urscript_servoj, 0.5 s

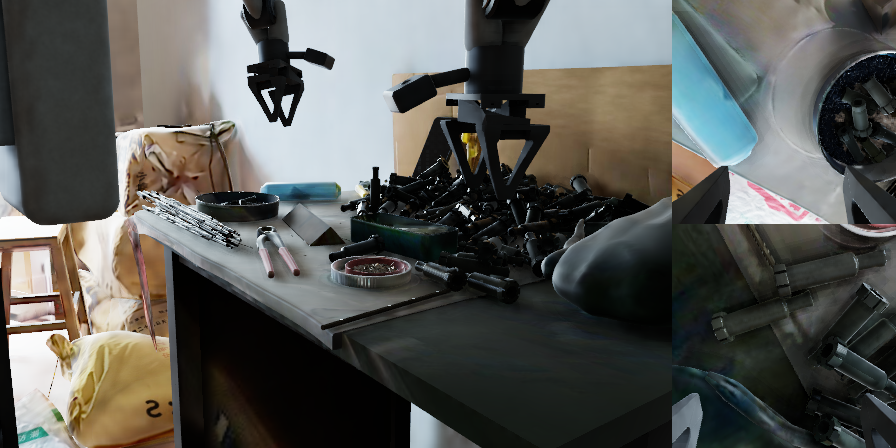R joints -41 83 -53 -116 -38 -38 -58, 339 -294 115, 0 0 -100, 42 91 0, 75. L joints -58 64 -59 -99 25 50 -61, 430 279 158, -6 -25 -97, -83 -53 18, 53. Camera -178 -750 210, 57 80 -20, 82 -58 0
servoj([-0.7095, 1.4509, -0.9232, -2.0192, -0.6681, -0.6578, -1.0059]) # right
rq_move(42) # right
servoj([-1.0122, 1.1123, -1.0297, -1.7319, 0.4291, 0.8798, -1.0677]) # left
rq_move(105) # left

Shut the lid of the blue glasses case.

halt
